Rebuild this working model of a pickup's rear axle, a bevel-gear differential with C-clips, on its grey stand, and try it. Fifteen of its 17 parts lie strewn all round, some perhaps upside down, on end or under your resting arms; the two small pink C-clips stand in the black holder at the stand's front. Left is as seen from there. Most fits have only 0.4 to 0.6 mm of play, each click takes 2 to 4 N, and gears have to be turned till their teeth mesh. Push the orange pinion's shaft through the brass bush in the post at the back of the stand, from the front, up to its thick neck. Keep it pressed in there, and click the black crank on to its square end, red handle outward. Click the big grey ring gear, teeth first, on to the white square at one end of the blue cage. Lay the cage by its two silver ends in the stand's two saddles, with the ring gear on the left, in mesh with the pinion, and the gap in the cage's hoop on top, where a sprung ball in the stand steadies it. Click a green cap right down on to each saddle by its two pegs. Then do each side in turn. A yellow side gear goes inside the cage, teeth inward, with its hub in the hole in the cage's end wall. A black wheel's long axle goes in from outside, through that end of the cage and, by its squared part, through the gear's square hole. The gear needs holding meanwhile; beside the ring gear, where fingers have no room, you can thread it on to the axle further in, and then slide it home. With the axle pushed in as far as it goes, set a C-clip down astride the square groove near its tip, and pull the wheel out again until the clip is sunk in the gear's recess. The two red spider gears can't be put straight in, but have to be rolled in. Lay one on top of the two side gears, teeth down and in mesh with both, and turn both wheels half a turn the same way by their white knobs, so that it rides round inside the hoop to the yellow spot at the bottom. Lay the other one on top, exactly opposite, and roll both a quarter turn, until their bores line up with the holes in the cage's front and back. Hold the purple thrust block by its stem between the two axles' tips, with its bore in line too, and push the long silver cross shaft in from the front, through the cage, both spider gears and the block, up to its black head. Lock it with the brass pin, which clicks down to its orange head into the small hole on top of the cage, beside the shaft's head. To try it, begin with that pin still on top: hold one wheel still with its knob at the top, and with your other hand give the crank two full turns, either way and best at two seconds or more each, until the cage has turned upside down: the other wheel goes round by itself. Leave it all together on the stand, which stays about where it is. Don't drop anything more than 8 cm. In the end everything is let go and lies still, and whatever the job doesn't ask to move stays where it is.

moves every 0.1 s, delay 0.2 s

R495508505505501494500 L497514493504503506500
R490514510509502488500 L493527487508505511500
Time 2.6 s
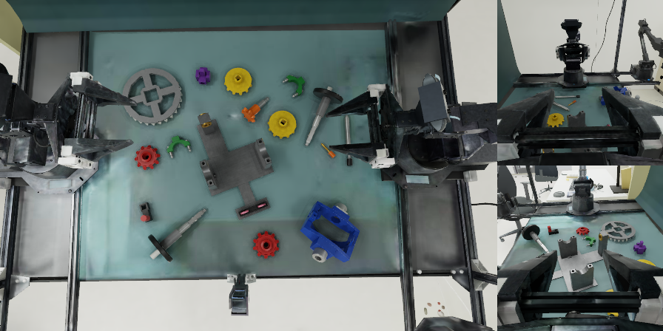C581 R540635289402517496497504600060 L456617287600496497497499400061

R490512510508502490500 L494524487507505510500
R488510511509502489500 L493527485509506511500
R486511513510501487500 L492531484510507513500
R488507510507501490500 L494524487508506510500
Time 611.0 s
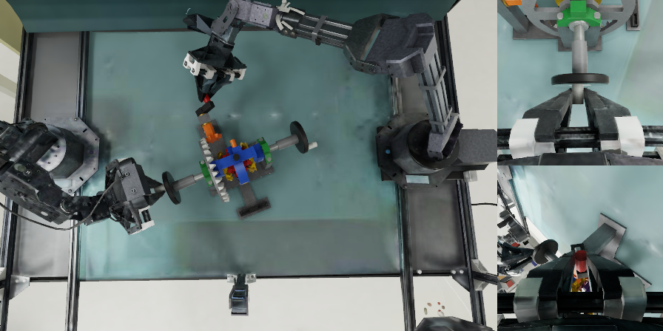C581 R475673319458565436568569525014 L453671265553582523538502408012

R494493495
R493493495
R492494494
R489494493
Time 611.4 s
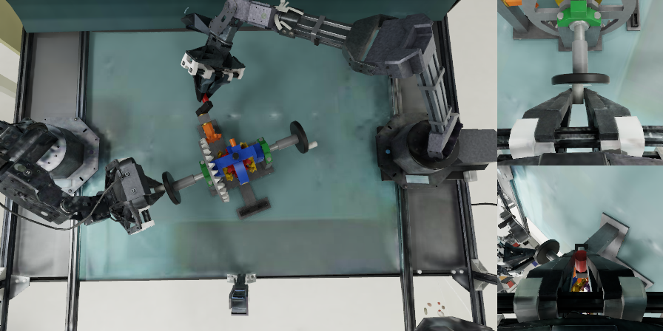C581 R474672319458565437569568525014 L453671265553582523538502408012

R489495493
R489497494
R491498494
R492500495
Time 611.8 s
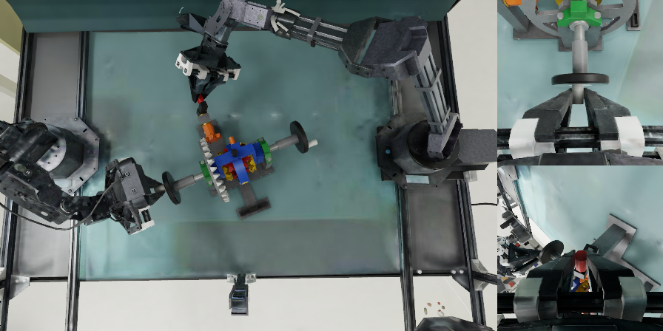C581 R470670318458565437568569525014 L453671265553582523538502408012

R492502495
R491503495
R491503495
R493503495
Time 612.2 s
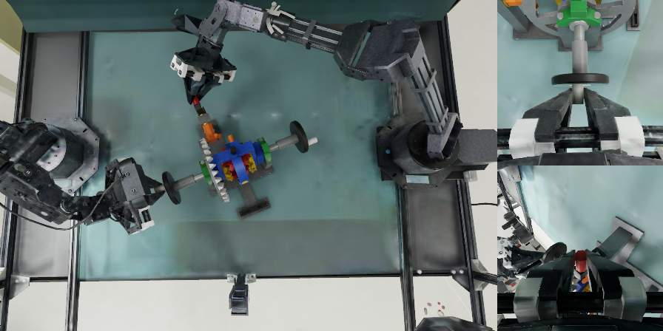C581 R468670317457564436568569525013 L453671265553582523538502408012

R494504496
R494505496
R494507497
R494508496
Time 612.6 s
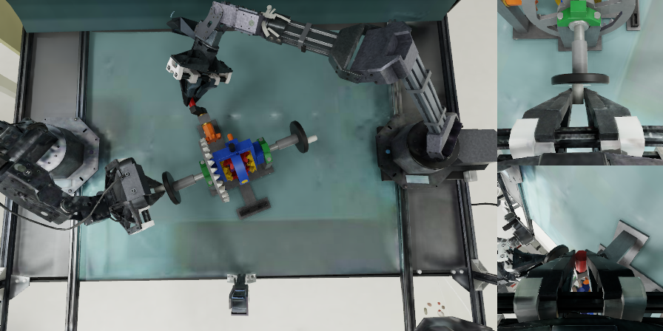C581 R466671316457564436568569525013 L453671265553582523538502408012

R495508497
R496509497
R497510497
R497510498
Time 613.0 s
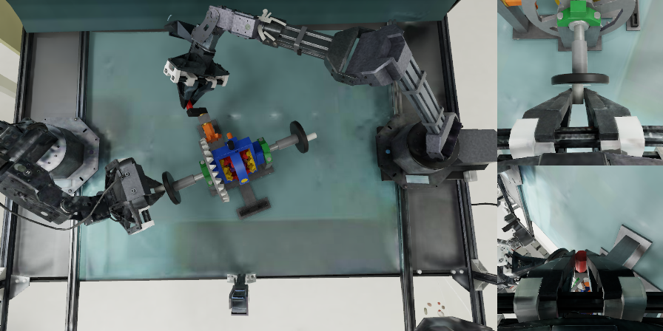C581 R464673315457564436568569525013 L453671265553582523538502408012

R498510498
R499510499
R500510500
R501511500
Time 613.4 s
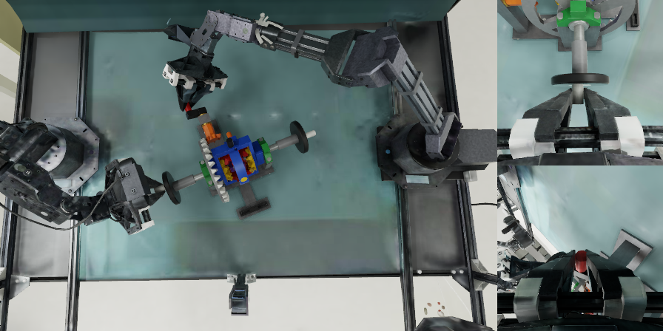C581 R463676314457564436568569524013 L453671265553582523538502408012

R502510501
R502511501
R503511500
R505512502
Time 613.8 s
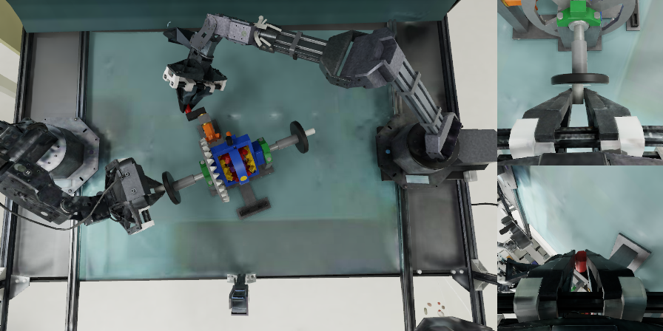C581 R463679314457564437567570525013 L453671265553582523538502408012

R506511502
R507511502
R507509502
R507508503
